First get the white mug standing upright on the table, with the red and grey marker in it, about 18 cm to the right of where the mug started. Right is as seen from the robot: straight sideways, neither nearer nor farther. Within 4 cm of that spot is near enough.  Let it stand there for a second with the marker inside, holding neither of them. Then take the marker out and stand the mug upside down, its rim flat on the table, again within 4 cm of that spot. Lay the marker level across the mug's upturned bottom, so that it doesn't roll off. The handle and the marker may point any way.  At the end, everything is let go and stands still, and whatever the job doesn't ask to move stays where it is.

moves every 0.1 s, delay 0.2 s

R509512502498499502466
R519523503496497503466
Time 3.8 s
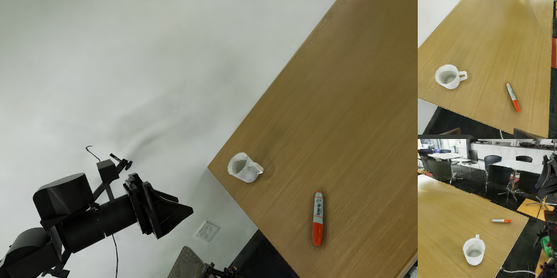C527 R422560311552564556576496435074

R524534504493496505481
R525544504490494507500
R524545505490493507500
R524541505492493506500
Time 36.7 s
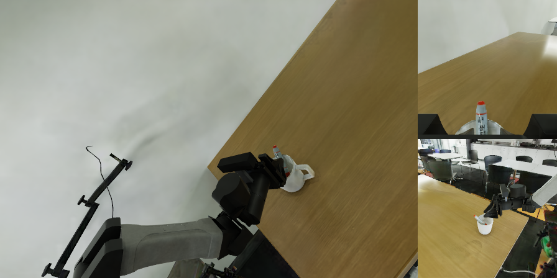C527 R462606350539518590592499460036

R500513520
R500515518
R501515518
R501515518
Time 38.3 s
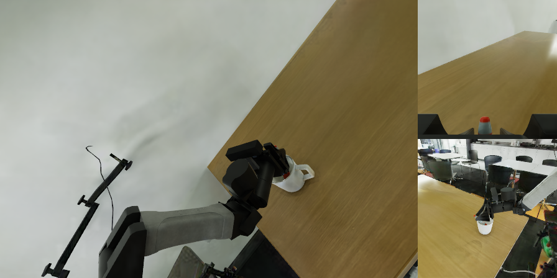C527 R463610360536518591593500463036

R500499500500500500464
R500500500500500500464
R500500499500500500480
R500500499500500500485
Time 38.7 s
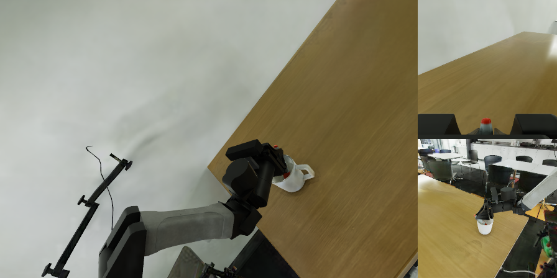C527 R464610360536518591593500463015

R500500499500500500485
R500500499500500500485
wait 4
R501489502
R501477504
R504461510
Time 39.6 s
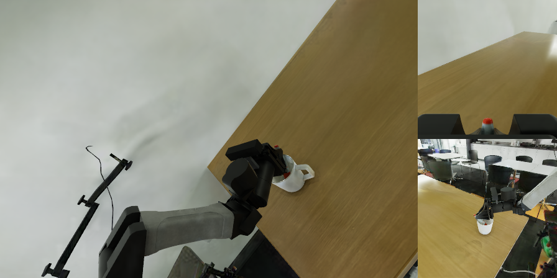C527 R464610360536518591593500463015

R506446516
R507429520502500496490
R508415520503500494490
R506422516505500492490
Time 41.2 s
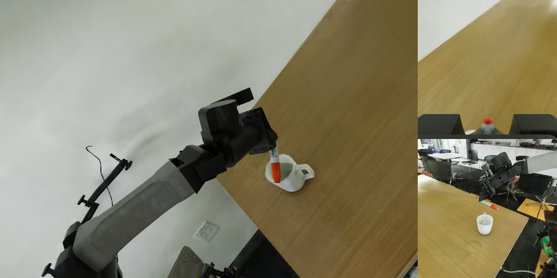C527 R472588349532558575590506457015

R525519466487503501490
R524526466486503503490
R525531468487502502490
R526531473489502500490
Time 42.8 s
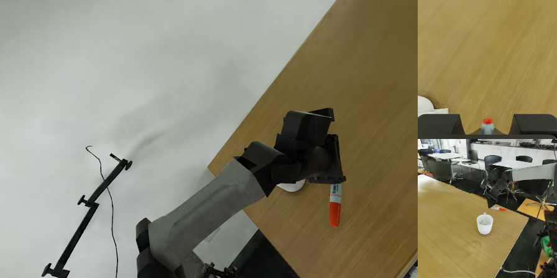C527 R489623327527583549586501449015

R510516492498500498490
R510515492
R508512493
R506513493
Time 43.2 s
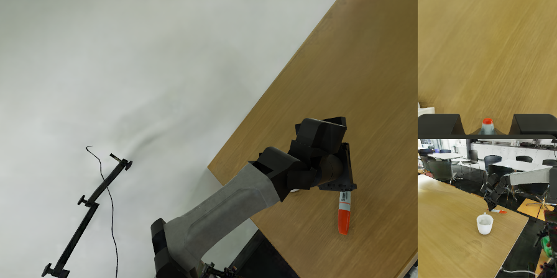C527 R491628326527584547586501449015

R506513493
R506513493
R504516492
R502519491
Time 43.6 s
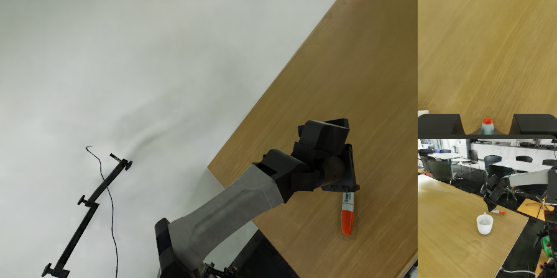C527 R492630326529583547586500449015

R500521490498500502490
R499520489497500503490
R498518489497500502490
R499514490
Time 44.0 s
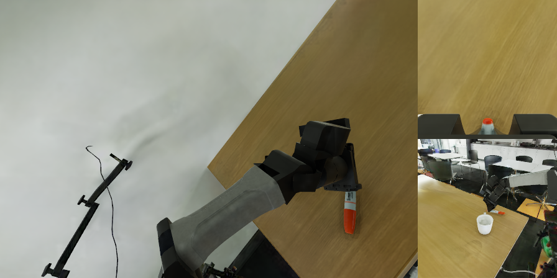C527 R493631327529583548586499449015

R500510491
R500509491
R500509491
R500509492
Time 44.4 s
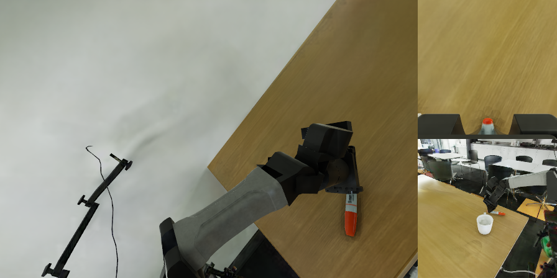C527 R492633326529583547586499449015

R499507494
R499506496
R499505497
R500502498
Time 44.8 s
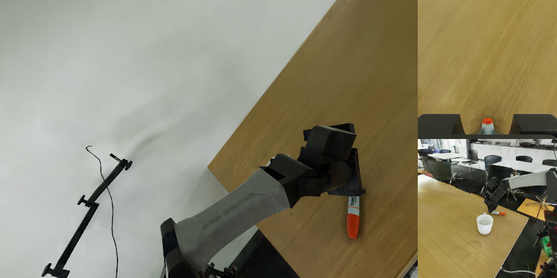C527 R492634325528584546586499449015

hold
hold
hold
R499501501
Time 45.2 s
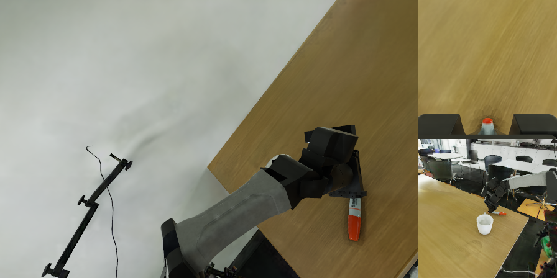C527 R493635324528584546586499449015

R499501501
R499501501501500501523
R499501501501500501523
R499501502501500501521
R499498502
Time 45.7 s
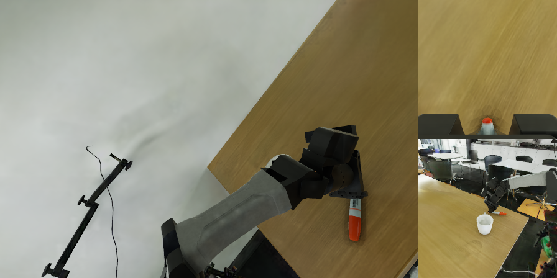C527 R493635324528584546586499449037

R500496502
R500496502
R500496502
R493475500503501501500
R486454498505502501500
R476439498511505503500
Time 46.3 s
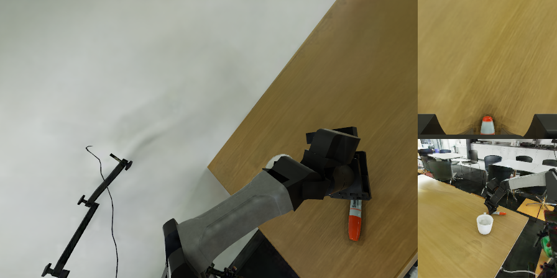C527 R492636324527585546586500449038

R475424503517508502500
R489430507515507498500
R492442509518509499500
R490460509520510501500
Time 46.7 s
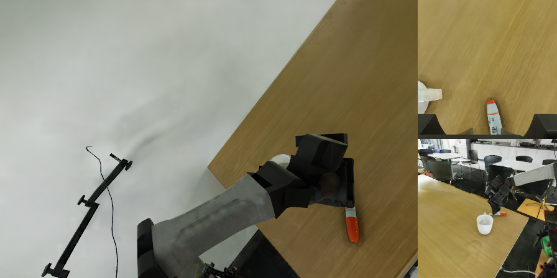C527 R483624322524582551583510445038

R481476505521511507500
R480480504522512509500
R482477506523512509500
R483473507524512508500
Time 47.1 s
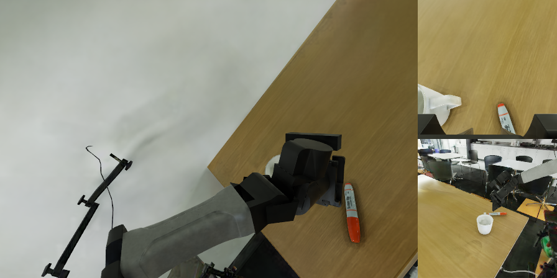C527 R480621324529572563576523439038

R485471508524512507500
R485472508524512508500
R484475507523512509500
R484477506523512510500
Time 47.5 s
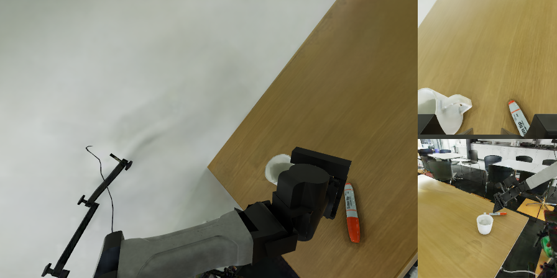C527 R477620325534557574566541438038

R484478506523512511500
R485478505524512511500
R485478505524512511500
R485481504523512512500
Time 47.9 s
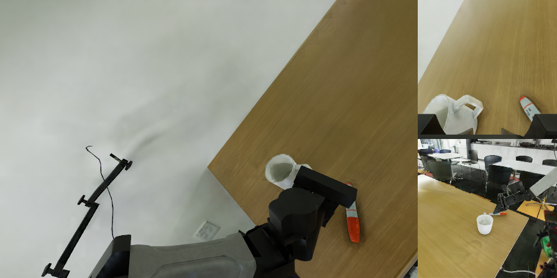C527 R473619326540542582556559442038

R486486504521511513500
R487492503519510513500
R489499503516509512500
R488507502513509513500
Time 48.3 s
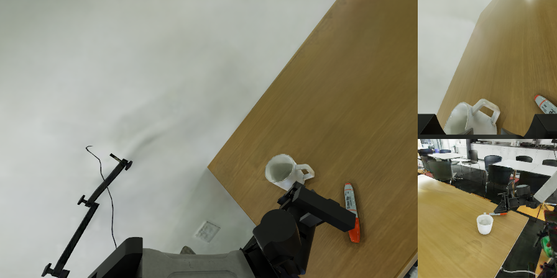C527 R470613327547523585548574453038

R489508502513509512500
R490504504513509511500
R492503505510507509500
R494502505506504507500
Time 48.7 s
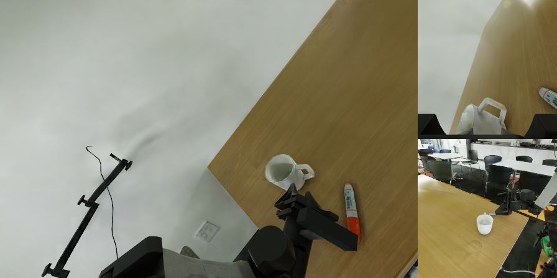C527 R468614326553515584538584461038

R496499504503503504500
R497497504502502502500
R497497504
R497497504
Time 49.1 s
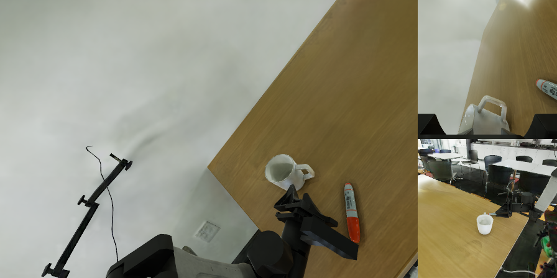C527 R467616326554515583531588464038

R497498504
R499498503
R500497501
R501498500
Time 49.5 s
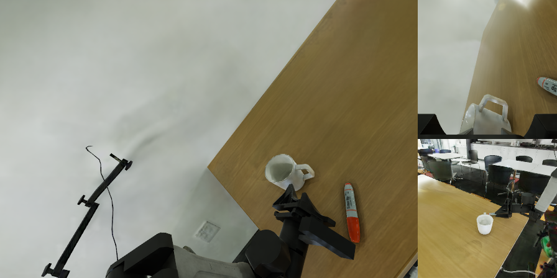C527 R466615327555515582531588464038

R500498500
R500497500
hold
R500498500
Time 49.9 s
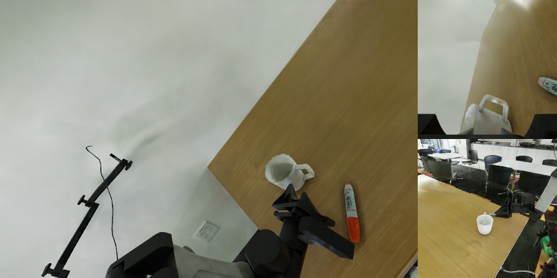C527 R466615327555514582530588464038

R501498500
R501498500
R501498500
R500498500
R502499504504501505500
R503500507508501511500
R505501510512502516500
R507503512514502519500
R507506513515502521500
R507507512515503521500
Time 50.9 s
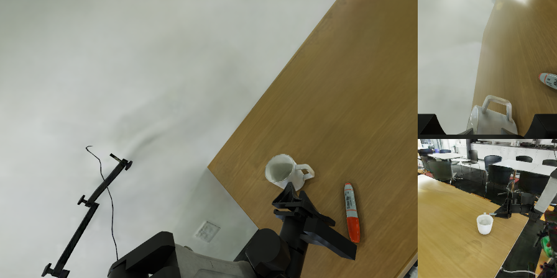C527 R467615329555514582519594472038

R509506514514503519500
R511505516514503517500
R512503518511502511500
R512503518508501506500
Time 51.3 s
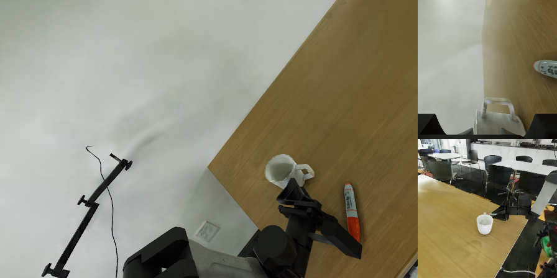C527 R469616332555512583501599485038

R510503513504501503500
R510503511503501502500
R509504510502501501500
R509506511
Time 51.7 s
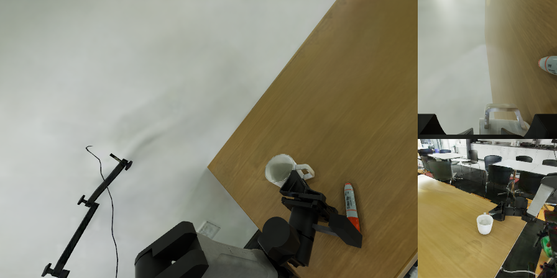C527 R471616337554509583497600491038

R507508509501501501500
R506508509
R507508509
R508506510
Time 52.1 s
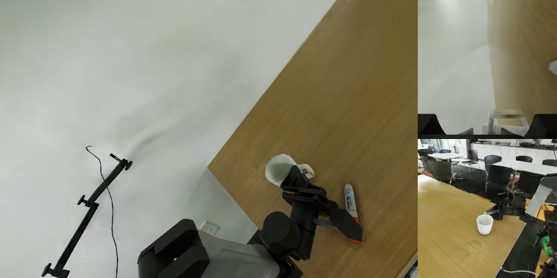C527 R473615339555508583497600493038

R507506509
R506506506
R504508504
R504509503
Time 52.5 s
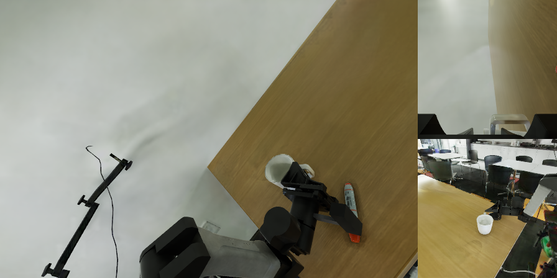C527 R474614341555507583497600493038

R503509503
R503509503
R502507502
R501504501
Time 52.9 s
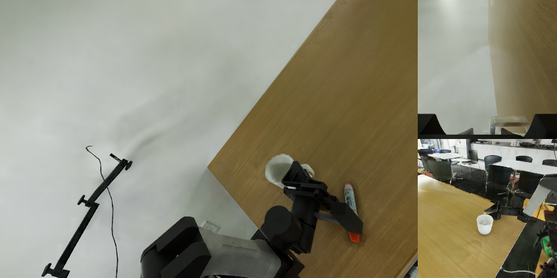C527 R474616342555508583497600493038

hold
hold
R500500500501500500462
R500500500501500500462
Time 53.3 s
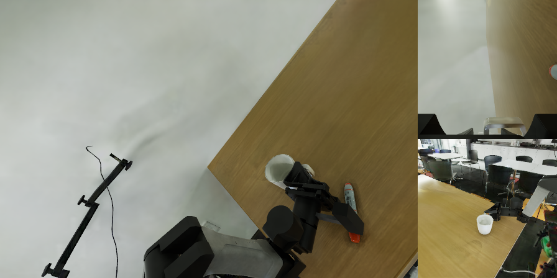C527 R475617342555508583496600493038

R500500500500500500477
R499503499499500500494
R499503499499500499494
R499503499499500499494
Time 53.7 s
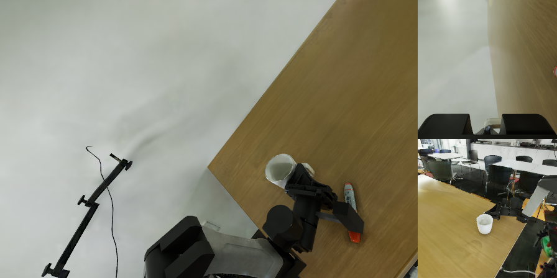C527 R475616342556507583496600495006

R499504499
R499503499
R499503499
R499503499
R499503499
R499503499
R499503499
R499503499
R499503499
